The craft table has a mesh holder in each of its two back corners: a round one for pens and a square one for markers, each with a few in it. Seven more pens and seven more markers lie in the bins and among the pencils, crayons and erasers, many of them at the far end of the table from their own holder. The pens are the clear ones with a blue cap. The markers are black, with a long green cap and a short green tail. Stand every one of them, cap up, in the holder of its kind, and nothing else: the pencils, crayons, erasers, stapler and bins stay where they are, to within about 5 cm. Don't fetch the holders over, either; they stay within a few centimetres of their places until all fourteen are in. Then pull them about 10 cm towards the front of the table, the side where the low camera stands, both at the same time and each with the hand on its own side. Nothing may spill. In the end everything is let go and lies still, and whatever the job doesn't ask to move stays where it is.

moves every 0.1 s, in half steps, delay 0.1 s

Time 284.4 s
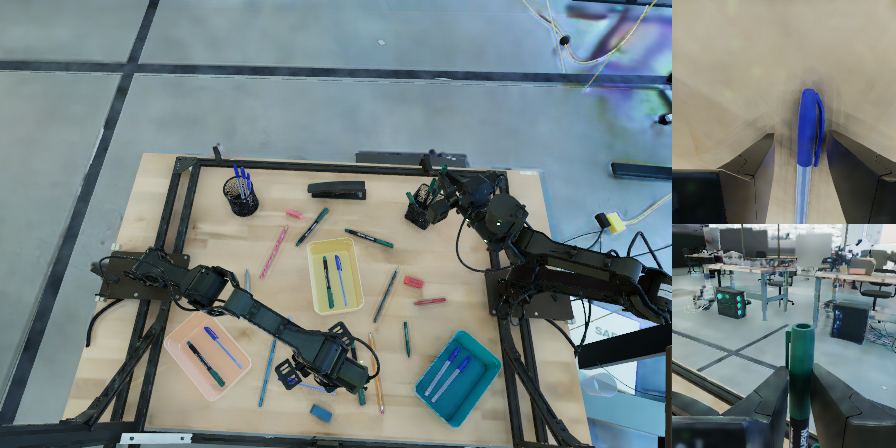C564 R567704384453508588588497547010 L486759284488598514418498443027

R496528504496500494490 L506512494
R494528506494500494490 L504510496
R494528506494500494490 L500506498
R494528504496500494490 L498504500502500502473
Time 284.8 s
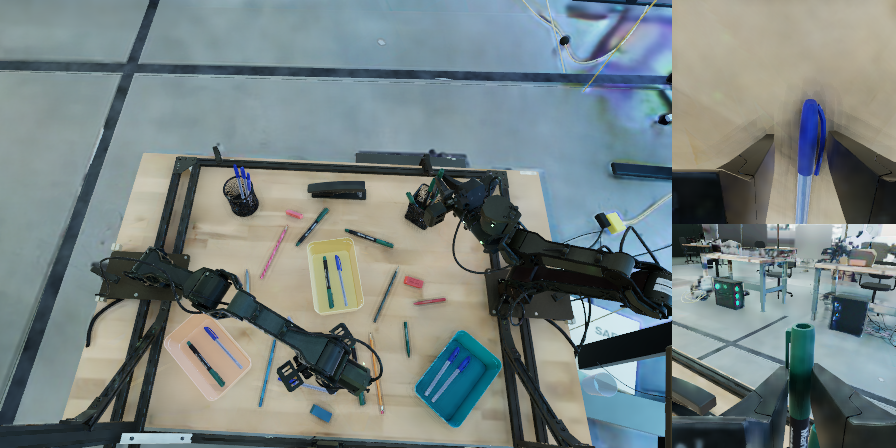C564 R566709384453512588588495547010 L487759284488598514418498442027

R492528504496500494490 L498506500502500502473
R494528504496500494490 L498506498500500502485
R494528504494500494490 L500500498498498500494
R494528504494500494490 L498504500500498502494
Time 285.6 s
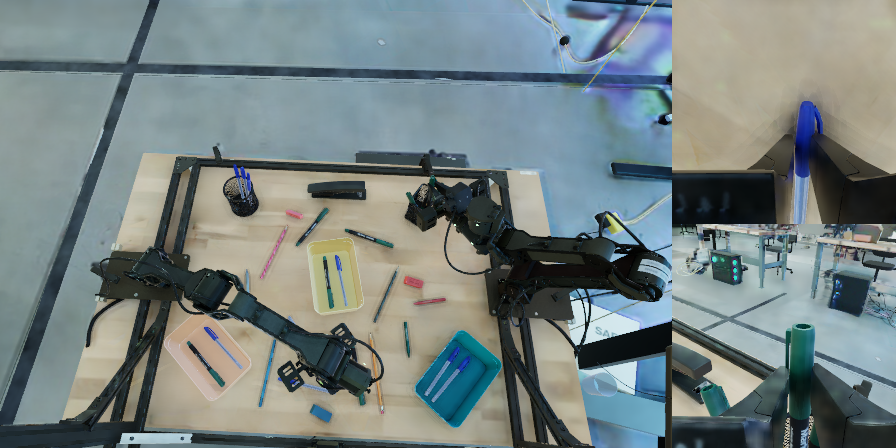C564 R564721386455522586587491548010 L487759284487598514418498442007

R494528504496500494490 L500472498496502494494
R494524504496500494490 L500472500498500494494
R496522504 L502472498498500494494
R498516502 L500472500498500494494
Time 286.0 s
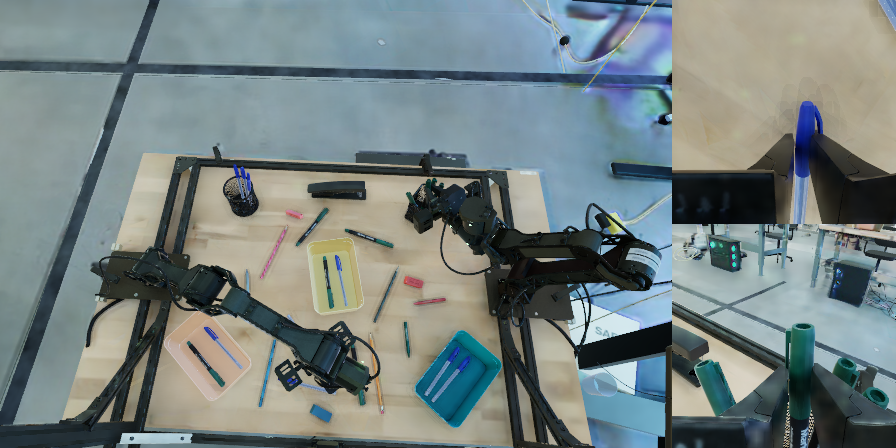C564 R563726387456527586587489548010 L487753283491599512418500443007

R498514500 L500472500498500494494
R500508500 L500472498498500494494
L502472498498500494494
R500502500498500498514 L500472500498500494494
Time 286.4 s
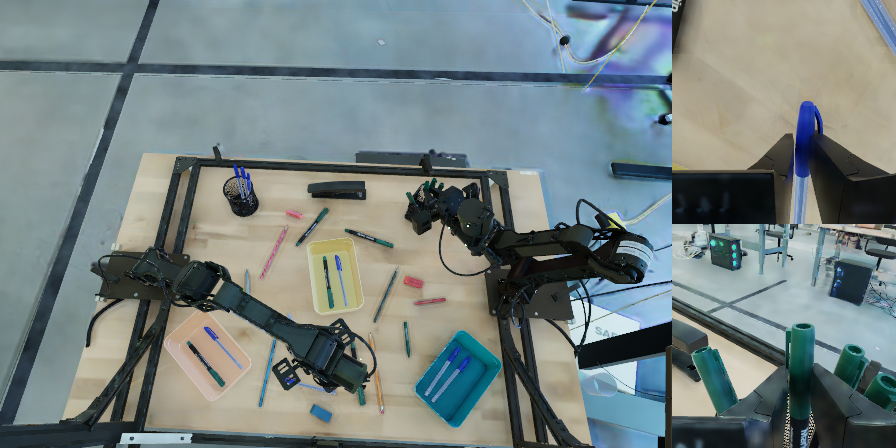C564 R563728387456527586587489548010 L487747283495599510418502443008

R498502500498500500511 L500472498
R498500500500500500509 L500472500498500496494
R500496500 L502472498498500494494
L500482500
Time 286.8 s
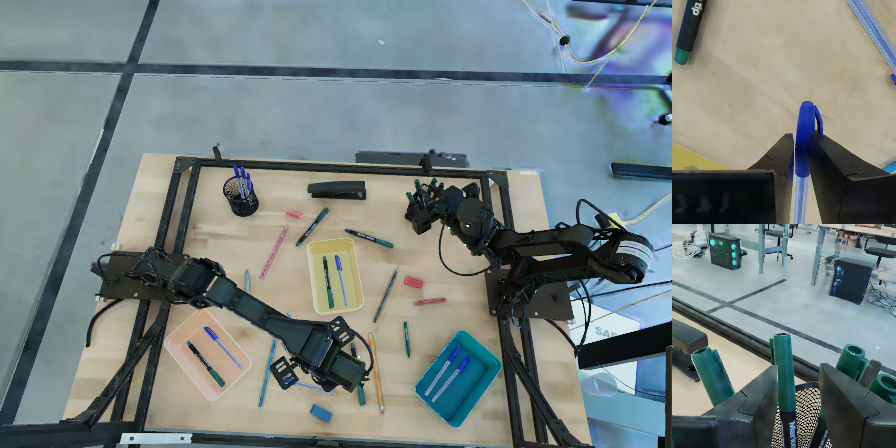C564 R563728387456527586587490548020 L487743283497600509418503443008

R500494500492500496500 L500482500498500496494
R500484500486500493500 L500478500498500496494
R502480500481500489500 L496472502
R500478500482500491500 L492472504
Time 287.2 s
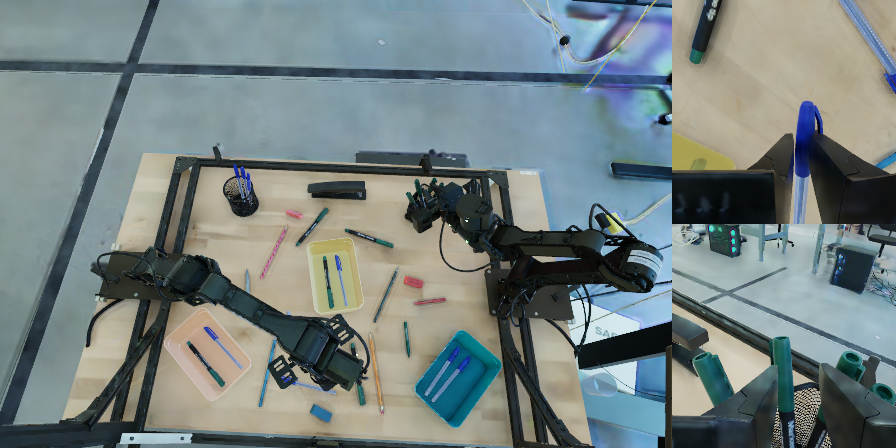C564 R563726387457534584587489549020 L487739283500600508418505443008

R500478498482500491500 L488472505
R500480498482500491500 L488472505
R500480500482500491507 L490472504
R500478500482500491507 L490472504
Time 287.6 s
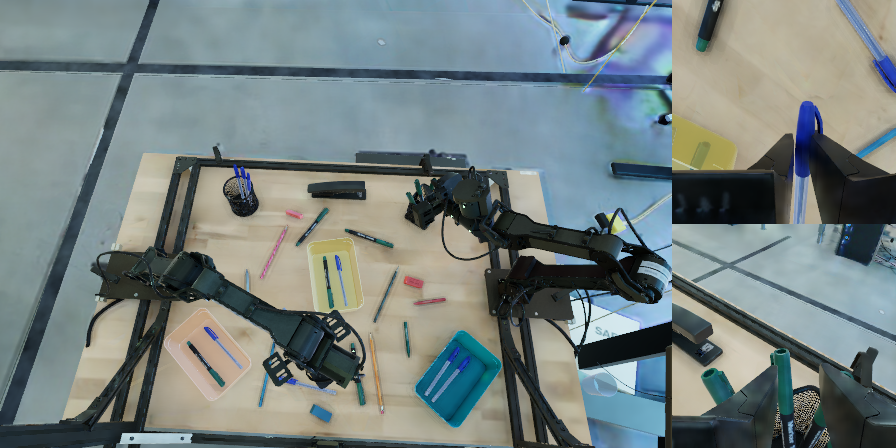C564 R563722386460548578586490550023 L485733284500600508418505443008

R500486500490500494500 L494482502
R502496500 L498494500
hold
hold
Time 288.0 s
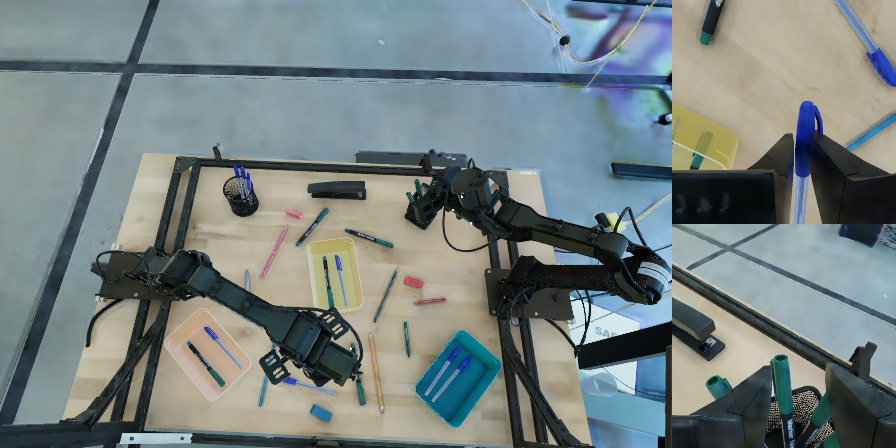C564 R563720387461553576586490551027 L484730285501600508418505443008

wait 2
L500496508500496498494
L508480532498486494494
L511464566496472490494
L515446601495458484494
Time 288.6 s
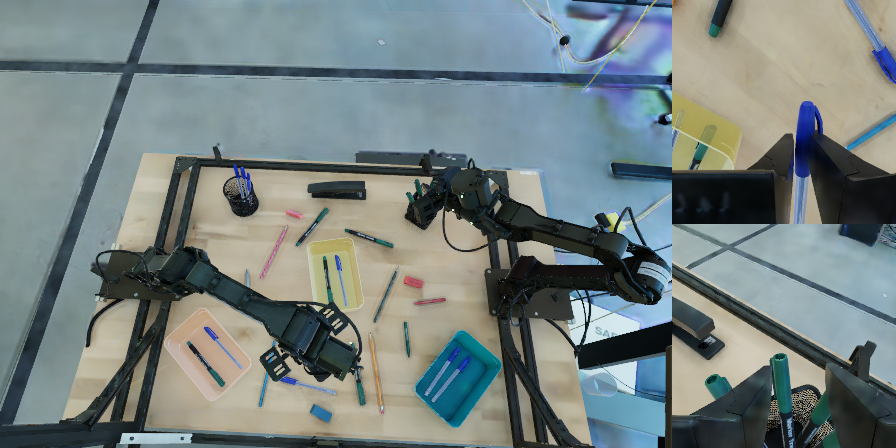C564 R563720386461553576586490551027 L485728288502600507422506438008

L508434630495446480494
L495426650493436476494
L478422665493428472494
L456424672495424470494
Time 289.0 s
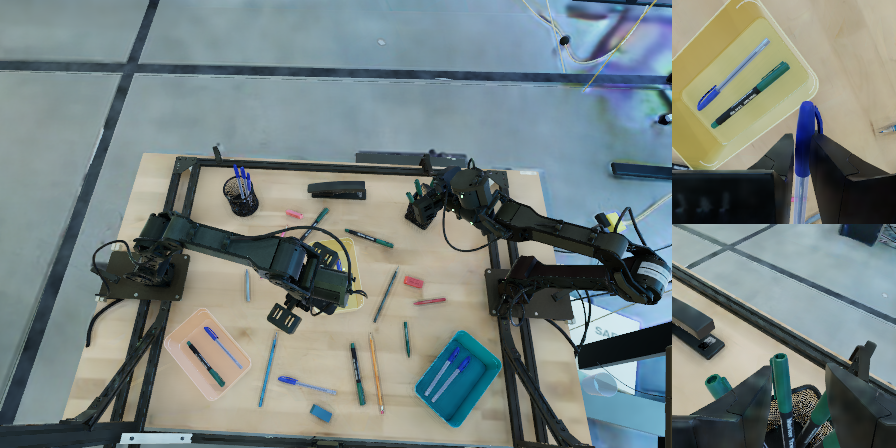C564 R563720386461553575586490551027 L486715314514599507453513413008

L434430671494420468494
L414438662494418466494
L399446647496420466494
L390456627498422466494
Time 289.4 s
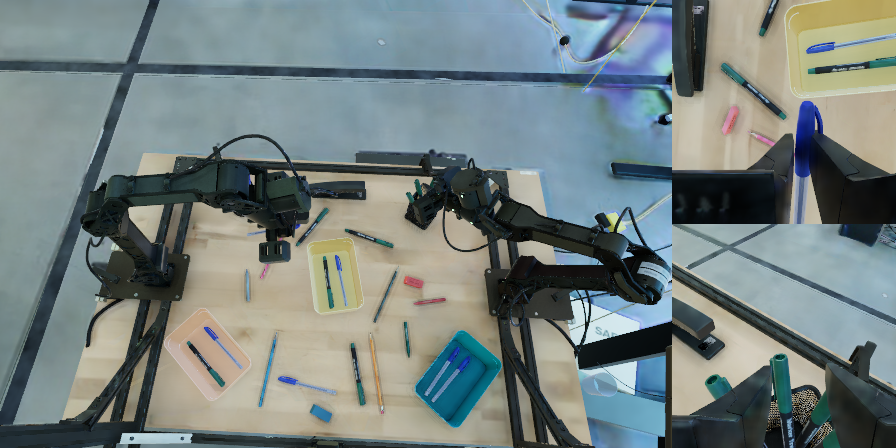C564 R563720386461553576586490551027 L473701347530594517510514402008

L387468606498426468494
L392478583501434470494
L403486563501444474494
L420494544501454478494
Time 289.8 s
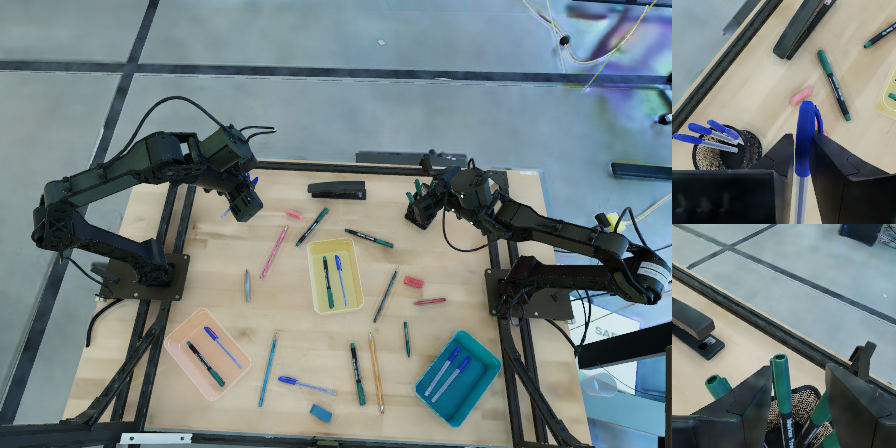C564 R563720386461553576586490551027 L452694367538586534558507419008

L439496529501466484494
L465498516502480490494
L486498507500490496494
hold
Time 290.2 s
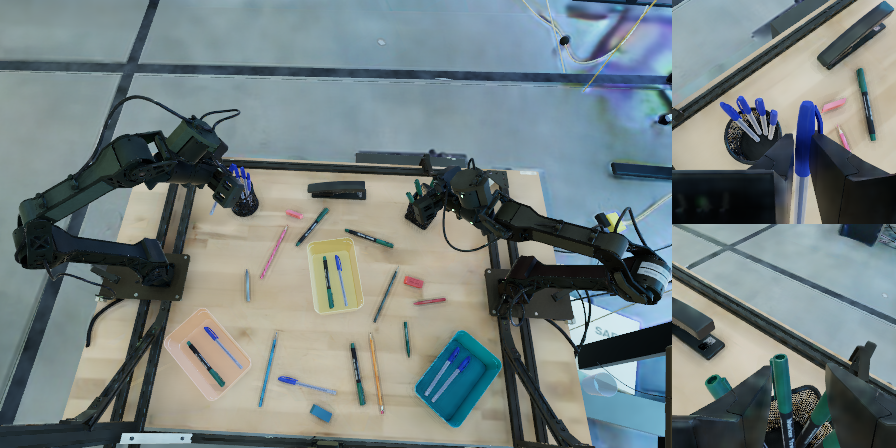C564 R563720386461553576586490551027 L442693373538582543574501433008

hold
hold
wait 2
R494500496500498498500
R478498491500490490500
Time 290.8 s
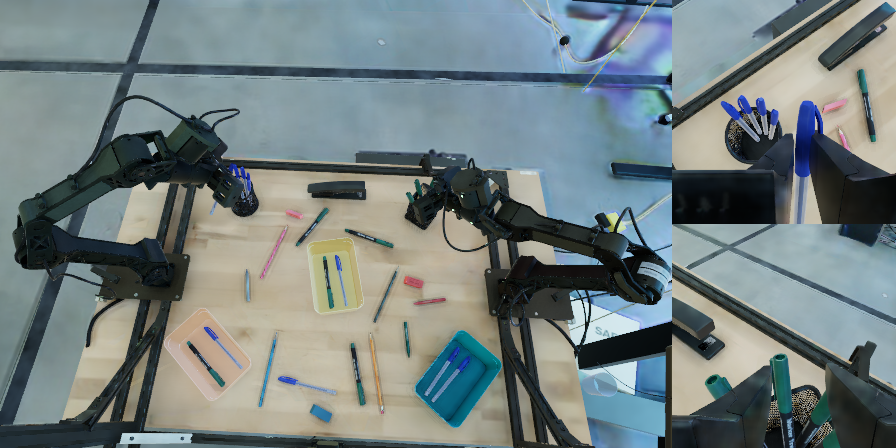C564 R563720386461553575586490551027 L442693373538582543575500433008

R455496482499480482500
R434496469501468472500
R416498456502458464500
R399498439504448458500
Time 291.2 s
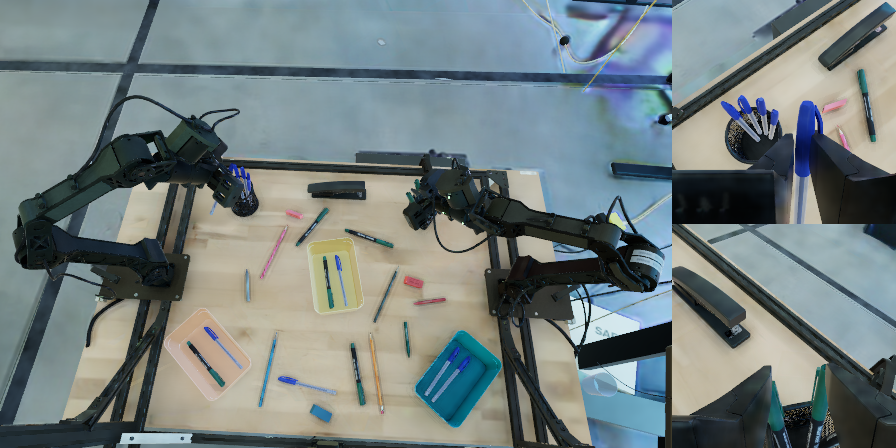C564 R551719381456560567570476567027 L442693373538582543575500433008

R390502421506440454500
R385504401508432450500
R384508379511424447500
R389514359515418445500
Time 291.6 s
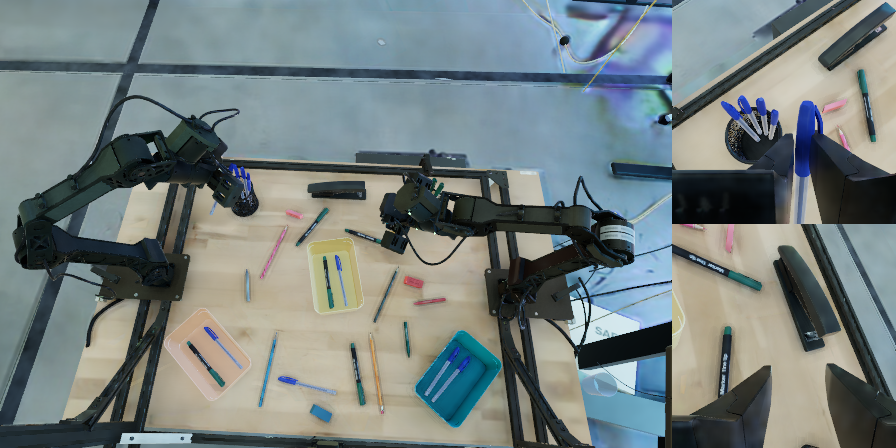C564 R528719362452573548521456587027 L442693373538582543575500433008

R400522343519416445500
R414524328521414447500
R433528319524412449500
R455534314526412453500
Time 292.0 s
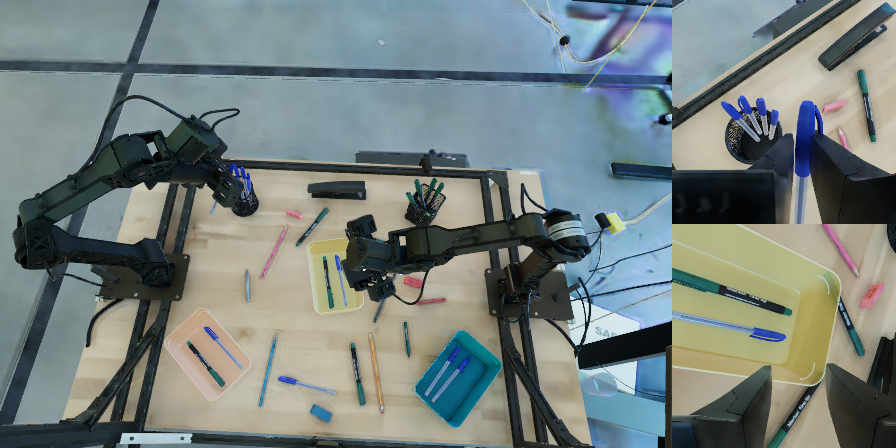C564 R509724329458585531452450572027 L442693373538582543575500433008

R475538315524416457500
R495538322524420459500
R512538335524426463500
R521536355523432469500
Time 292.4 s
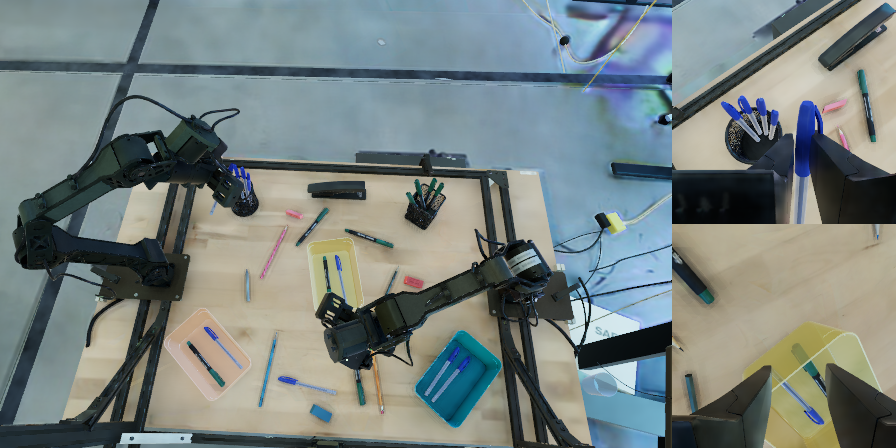C564 R506731297467591525413461530027 L442693373538582543575500433008

R528534377521442473500
R529526402517452479500
R527520429511466485500
R516514461508480492500
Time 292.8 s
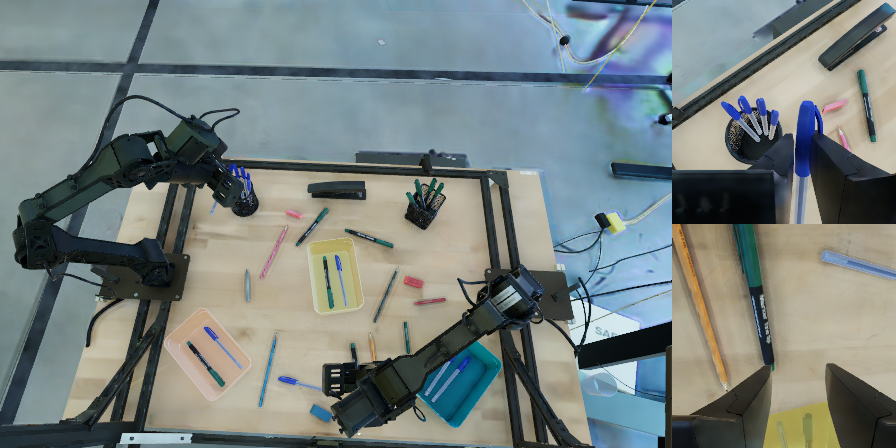C564 R512737273474593525403476490027 L442693373538582543575500433008

R505506486502492496500
hold
hold
hold
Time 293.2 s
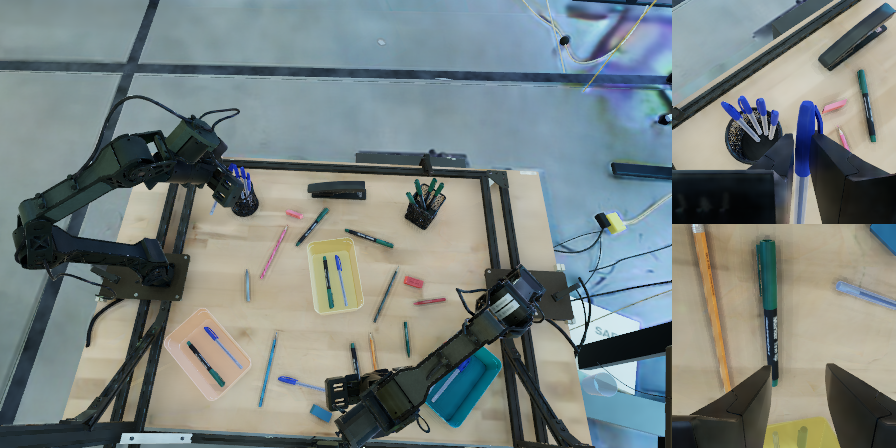C564 R513738270475594525404479484027 L442693373538582543575500433008

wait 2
R500512498502500498500 L497500512512500489494
R500520494502500496500 L493500522525502479494
R502528494502502494500 L491500530531500474494
R502526492502500494500 L491500530529500475494
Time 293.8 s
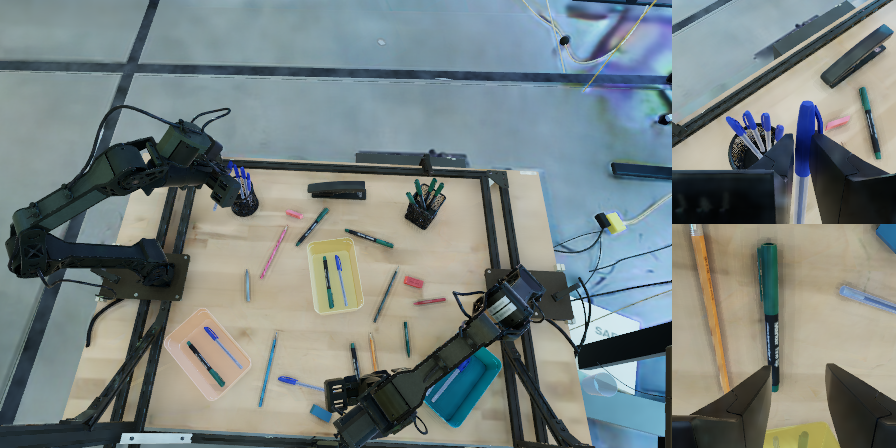C564 R513741269477594526403481484027 L441693377547571553574501433008

R502526494502500492500 L491502528527500477494
R502526492502500492500 L491502526529500477494
R502528492502500492500 L493502526529500475494
R502528494502500494500 L491502528529500475494
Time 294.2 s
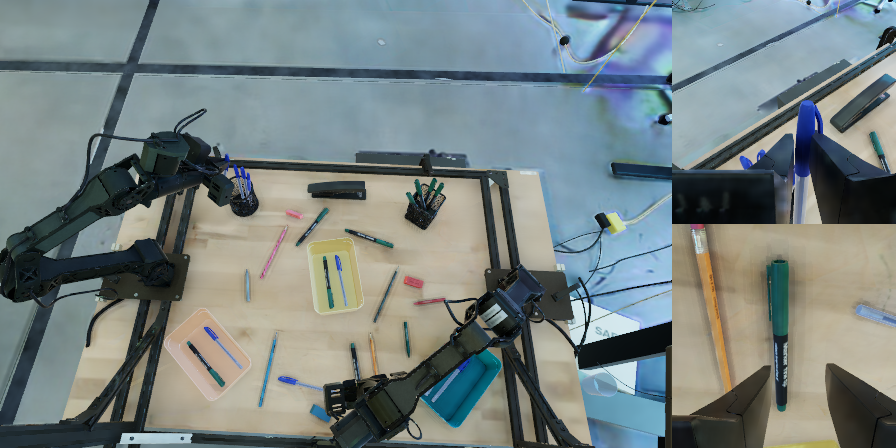C564 R513746268482595527402486484027 L440694382556553564575501433008

R502526494502500494500 L491504526529502475494
R502526492502500494500 L493504526529502477494
R502526492502502492500 L495512520523502481494
R502526492502502492500 L495518516519500483494
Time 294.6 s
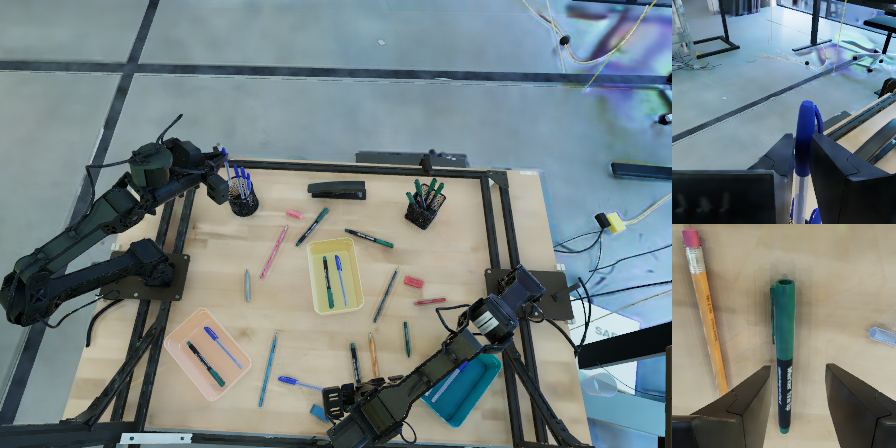C564 R513751266485595528402490483027 L438695388564530571574501433008

R502526494502500492500 L496524510512500489494
R502526494502500494500 L496524508508500492494
R502522492 L498526504
R502516494500500496500 L500530500
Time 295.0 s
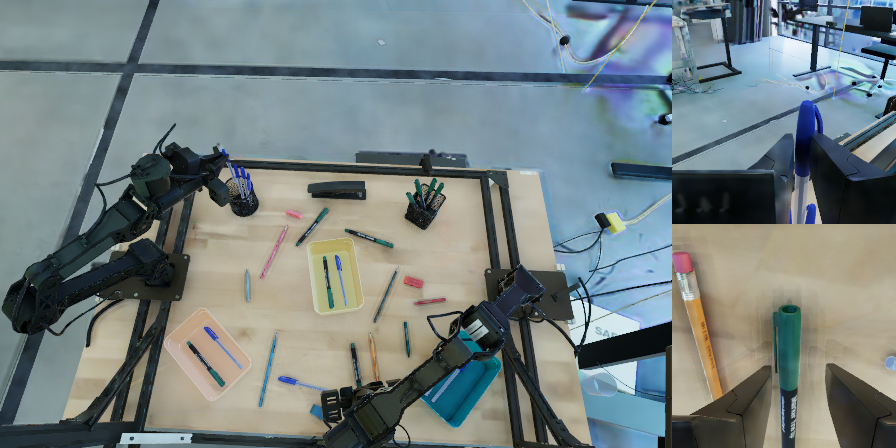C564 R514757265490595529401495484027 L438700390565519573575500433008

R502514496 L500528500
R502514498502500496500 L498530502
R500510498 L496528504496500498494
L496528506494500496494
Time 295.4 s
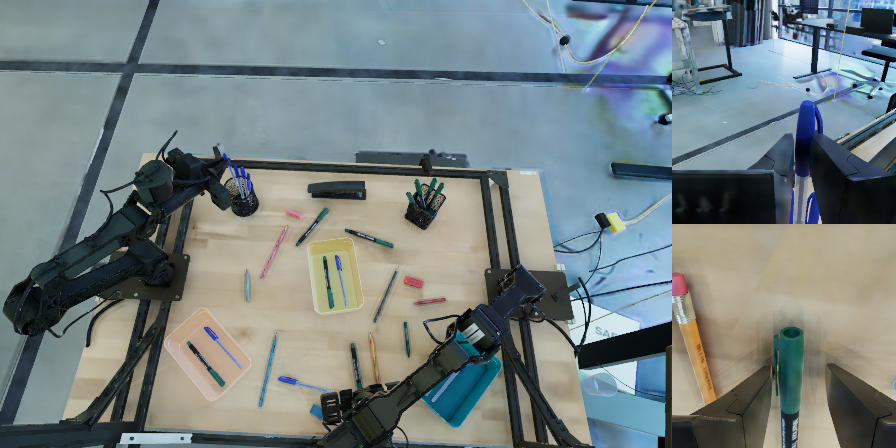C564 R514759264492595529401496484027 L437705390565519573575500434008

R500502500500500500473 L494528508492502496494
R500500500500500500473 L494528508492502494494
R502500500500500500485 L496528506494500494494
R502500500500500500490 L496528506494500496494
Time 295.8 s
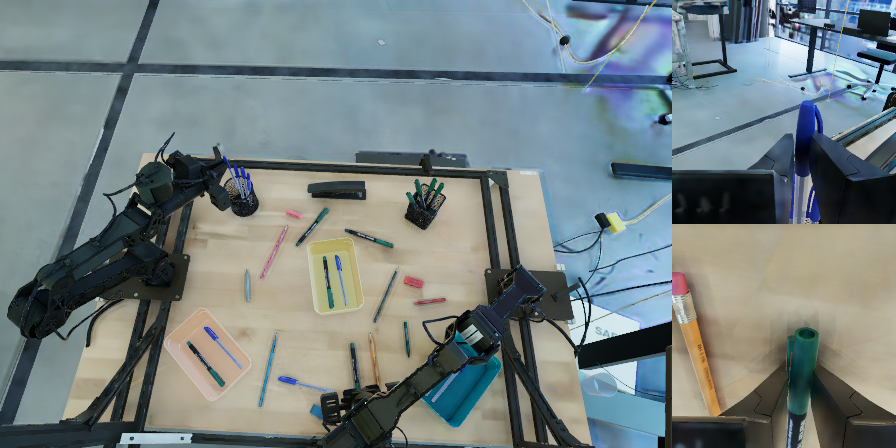C564 R514759264492595530401497484011 L436709392567519572574495433008

R500490502498500502490 L494528506494500496494
R500478502496500504490 L492528508494500496494
R500470500496500506490 L496528508494502494494
R500468498496500506490 L496528508494502496494
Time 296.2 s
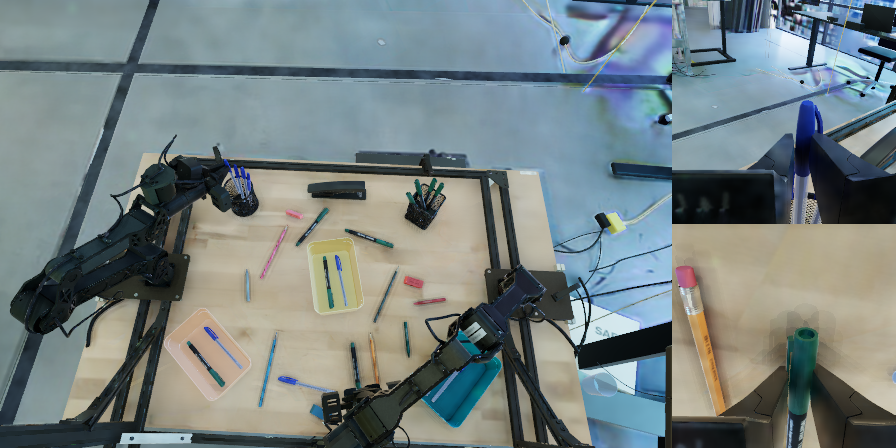C564 R514757264491595529401495484011 L435716393566522572574489434008

R500470498496500506490 L496528506494500496494
R500470500 L494528506494500496494
R500470500498500506490 L494530506494500494494
R498470498496500508490 L496530506494502494494
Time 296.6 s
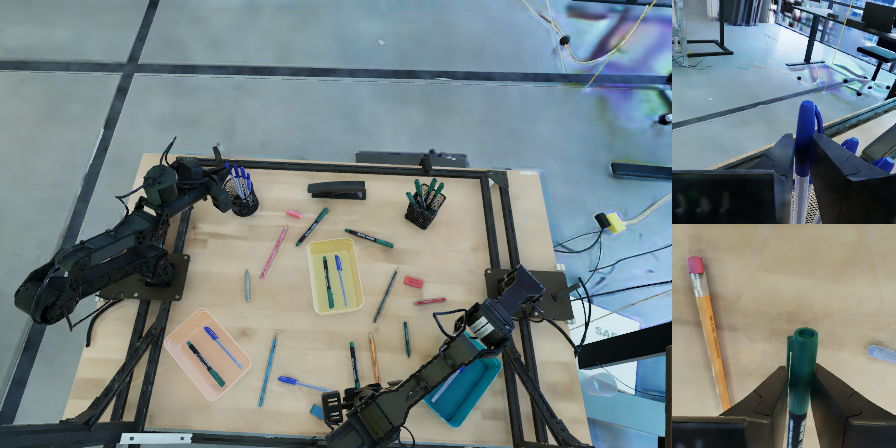C564 R514751264487596527402491484011 L434722395567523571574484435008

R500470500498500506490 L496526504494502496494
R500468498496500506490 L496522502496500498494
R500468500496500506490 L498518500
R500470500496498506490 L500516500
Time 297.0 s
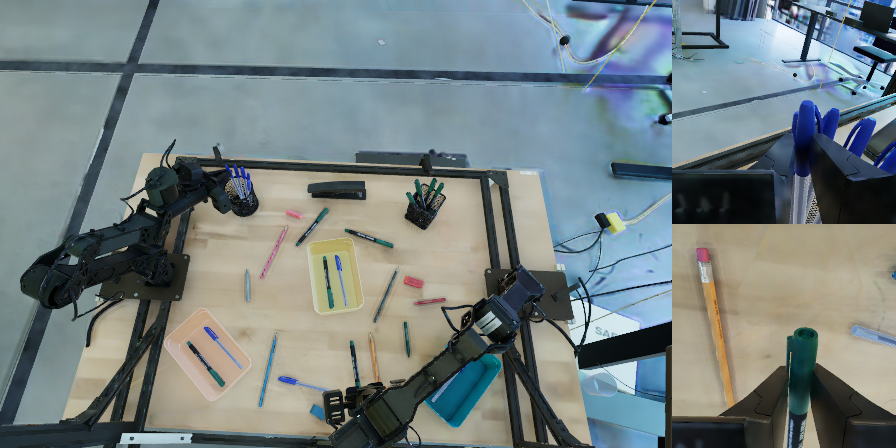C564 R514745264483595525402487484011 L433726395568523569573480435008

R500470500498500506490 L500508500
R500470500498500506490
R504470502494516508490 L500502500498500500514
R508470504490530508490 L500502500498500500511
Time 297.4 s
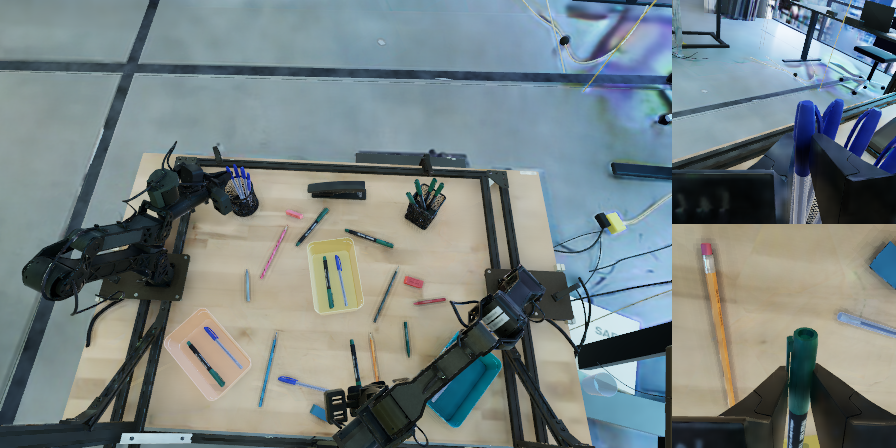C564 R514739264479595523403482485010 L433728395568524569573480435008

R510472508488538509490 L500500500500500500509
R510474508490536508490
R506482504494522506490
R508482504496516504490 L500492500494500504500
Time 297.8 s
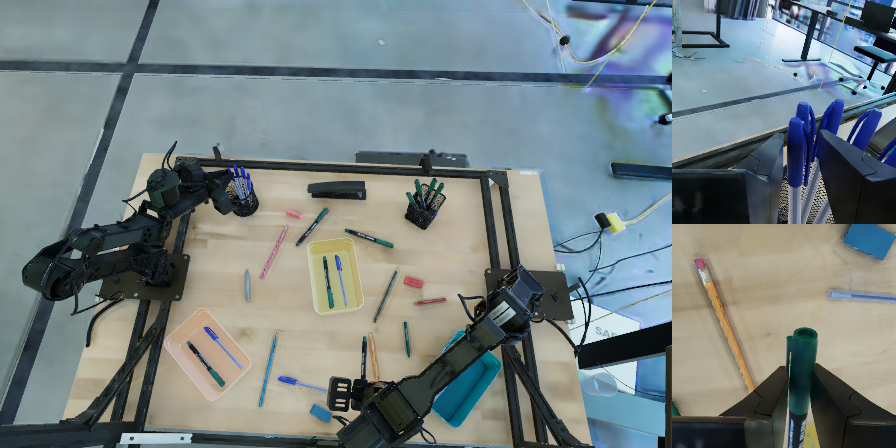C564 R515734265479595523403476509010 L433728396568524569573480435018

R508476504496516504490 L500482500486500511500
R510472506496512502490 L500480498483500513500
R512472505 L500478498485500513500
R510472506 L500478500487500513500
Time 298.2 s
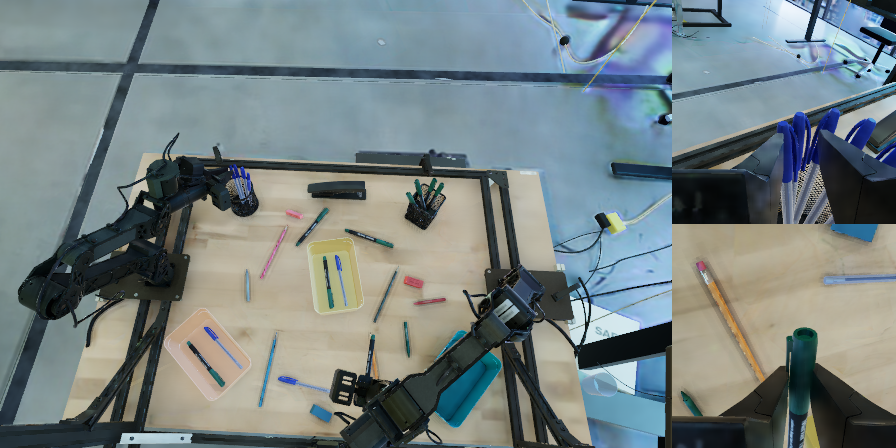C564 R517730266479595523405474519010 L433725395566534567575479437018

R510472508 L500478500487500513500
R512472507 L500478500487500513509
R512472505 L498478500485500513509
R506482502 L498486500490500508506
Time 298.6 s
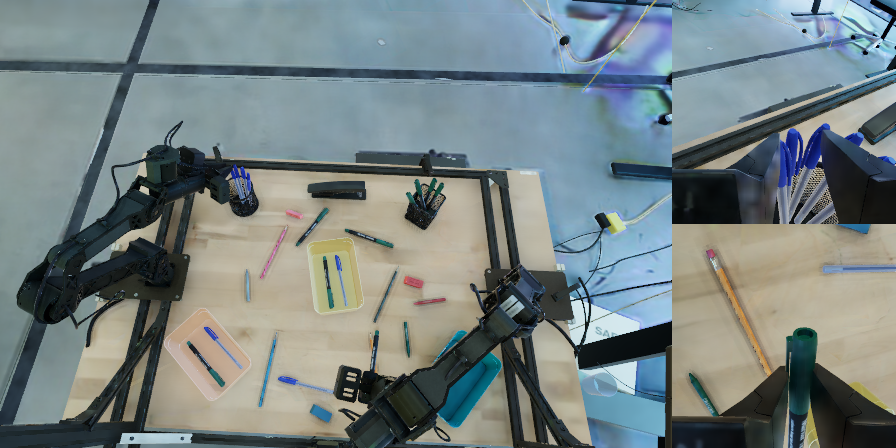C564 R519724268479595523405475518010 L433720395563546563576480439024

R502492500 L500496500
hold
hold
hold
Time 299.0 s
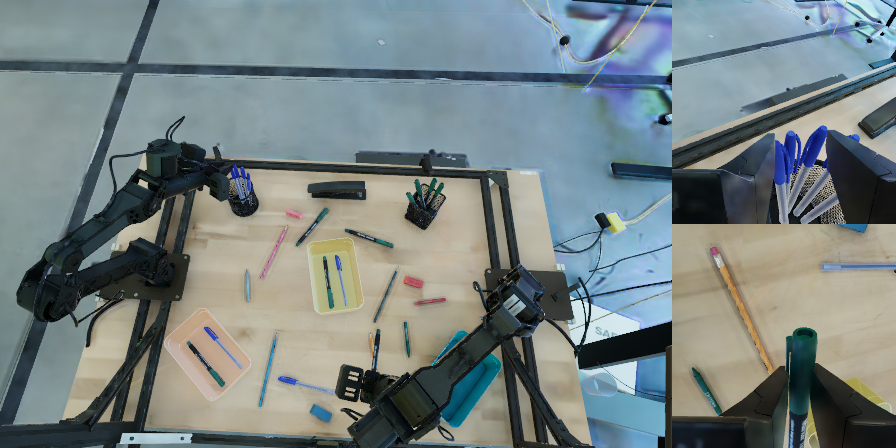C564 R519722268479595523405474518010 L433719395561550561577480439027

hold
R496496510498506502491
R490482541494520506491
R482464583489542513491
R478448623481562519491
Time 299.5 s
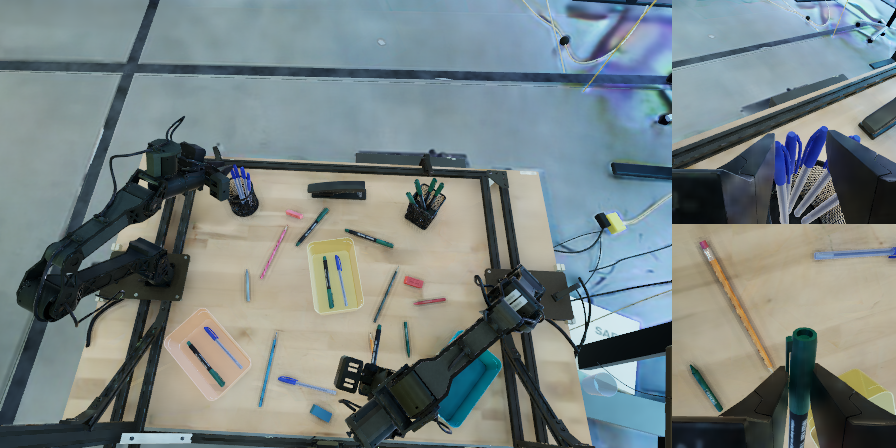C564 R518720273478595522408472527010 L433719395561550562577480439027

R485440655477578525491
R503434680475590531491
R525436693474598535491
R550440698474604537491
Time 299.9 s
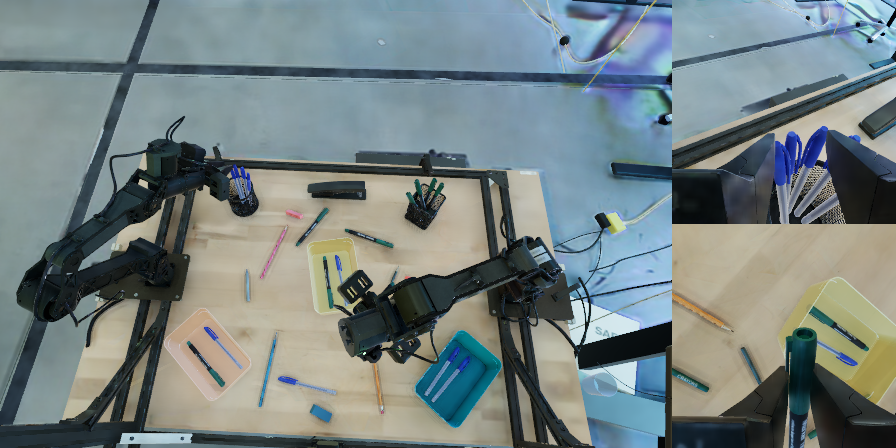C564 R517708305473594522444466575010 L433719395561550562577480439027

R573446691474606539491
R594454674474606543491
R605466651478600543491
R608476623482592541491
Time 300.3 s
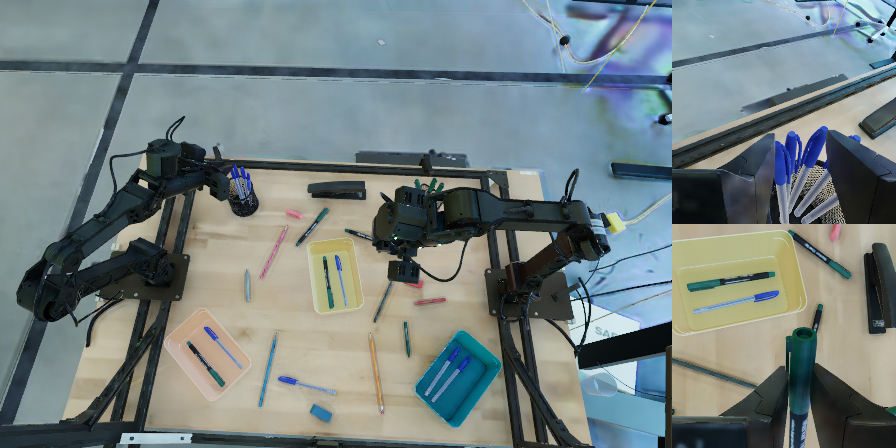C564 R533697342465589530520475595010 L433719395561550562577480439027

R603484595486580539491
R590492572490566533491
R568498547491548524491
R541500526495528514491
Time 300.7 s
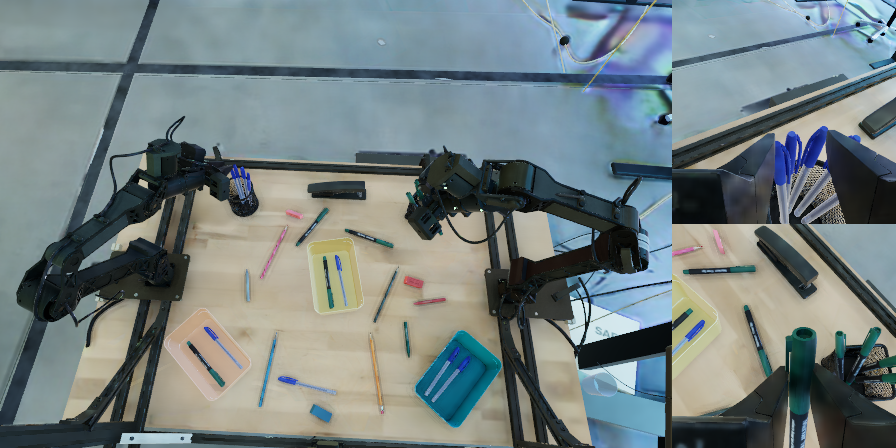C564 R553694360463583542569494572010 L433719395561550562577480439027

R516500509498512506491
hold
hold
hold
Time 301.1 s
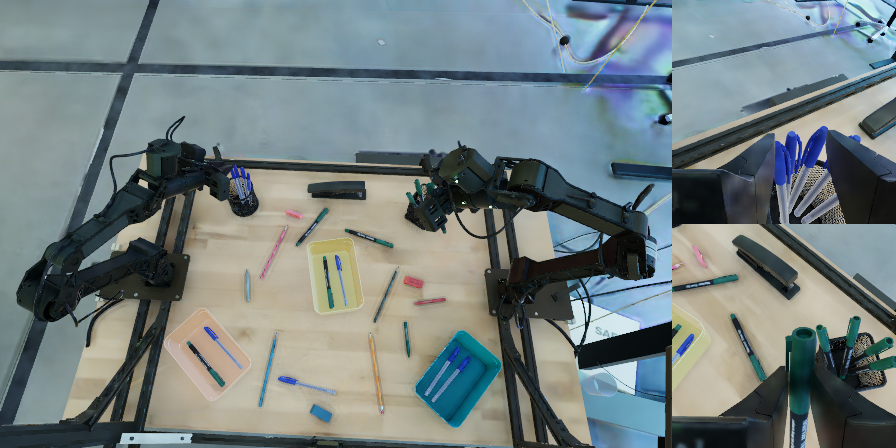C564 R556694362464582544575498566010 L433719395561550562577480439027

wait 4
L506498498502504504500
L512498495502510508500
L520494495505514512500
L526496495507518514500
